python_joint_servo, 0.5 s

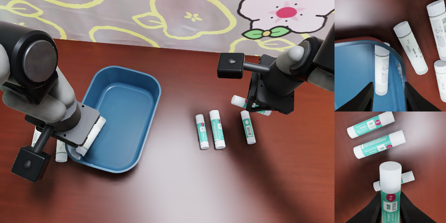R joints -68 50 -77 -92 27 42 -49, 448 -216 123, 1 16 -99, 94 -34 -5, 18. L joints -85 21 -104 -70 -65 -53 -16, 424 146 104, 4 11 -99, 47 87 11, 31. Camera 232 3 601, 41 -9 -91, -10 -99 5
right.servo_j([-1.193, 0.873, -1.349, -1.600, 0.468, 0.727, -0.849])
right.gripper.move(0.018)
left.servo_j([-1.484, 0.368, -1.812, -1.213, -1.137, -0.918, -0.281])
left.gripper.move(0.031)

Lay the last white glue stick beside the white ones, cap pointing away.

right.servo_j([-0.989, 0.787, -1.024, -1.521, 1.140, 1.248, -0.224])
right.gripper.move(0.011)
left.servo_j([-1.484, 0.287, -1.815, -1.208, -1.107, -0.940, -0.351])
